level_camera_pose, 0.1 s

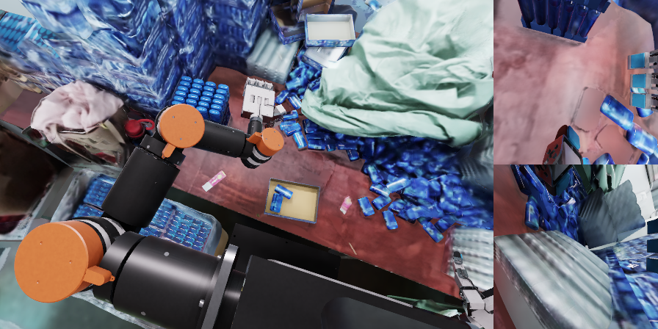R 664 793 -6, 23 61 76, -91 40 -5, 142, tips -101 -34 149, -164 -200 127, -134 -219 125, -105 -237 123. L 58 903 511, -17 98 -5, -38 -2 92, 103, tips -103 47 144, -134 170 142, -105 186 141, -73 195 139. Camera 939, 0 95 33, 100 0 0
R666698249523561576409540495142t500500500i500500500m500500500r500500500 L515726378483598495462498592103t500500500i500500500m500500500r500500500

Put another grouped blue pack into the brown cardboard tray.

L514727377483598495462498592106
